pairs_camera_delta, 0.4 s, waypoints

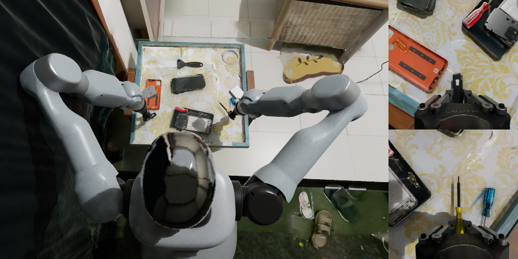R 177 -72 1330, -16 11 98, 79 -59 19, 14. L -215 -63 1323, 10 23 97, 49 84 -25, 18. Camera 1278, 1 -30 -95

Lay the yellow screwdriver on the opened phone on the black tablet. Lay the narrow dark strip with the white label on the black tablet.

R: position x=+1 y=-6 z=-22 rotation rx=-0.2 ry=+0.0 rz=+0.0 grip=-14 | L: position x=+56 y=+6 z=-28 rotation rx=-0.1 ry=+3.2 rz=+10.8 grip=-18
